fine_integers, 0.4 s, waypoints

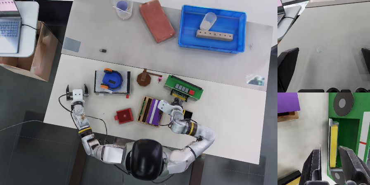R 298 -131 68, 63 -3 -78, 75 -22 62, 22. L 310 410 31, 87 32 -36, 24 -94 -25, 81. Camera 106 41 1333, 16 2 -99, 14 -99 0
29780,-13099,6773,20391,16229,7012,2192,30999,41017,3101,-23393,-1007,-15254,8120

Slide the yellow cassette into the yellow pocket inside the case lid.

30501,-12798,7485,20202,16139,7475,2266,30996,41025,3104,-23392,-1012,-15253,8120
